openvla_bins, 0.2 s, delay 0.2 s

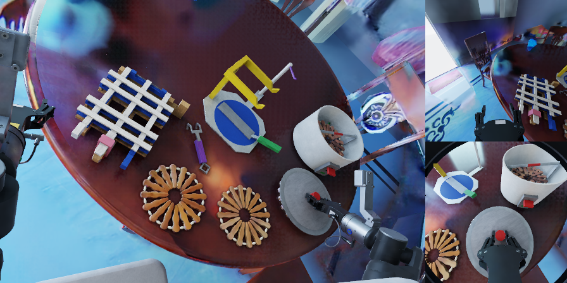R 307 171 912, -37 -26 89, 88 20 42, 27. L -333 -69 514, -35 -47 81, 87 14 46, 70. Camera 697, 46 -44 -77

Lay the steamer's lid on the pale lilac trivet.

126 129 131 128 128 128 0 128 128 128 128 128 128 255
